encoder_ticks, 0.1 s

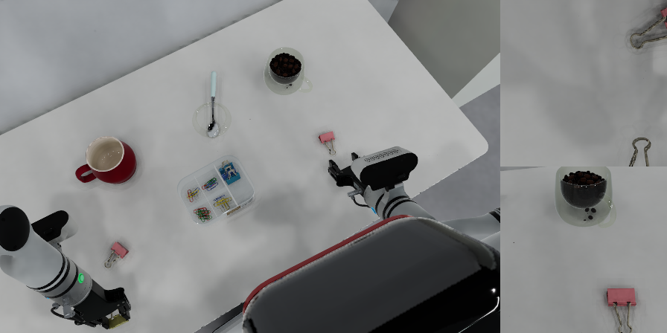R joints -3 95 -174 -107 -44 79 112, 233 -268 46, 68 -20 -71, -27 -96 1, 45. L joints -54 -82 155 61 -96 -77 -24, 227 275 65, -40 6 -91, -15 -99 1, 31. Camera 124 46 806, 27 -18 -95, -55 -83 0
2015,3127,69,835,1552,2947,3327,45,1432,1114,3812,2746,953,1177,1776,31

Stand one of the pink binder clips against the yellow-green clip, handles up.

2034,3125,93,847,1578,2926,3325,46,1446,1118,3798,2751,945,1184,1820,0
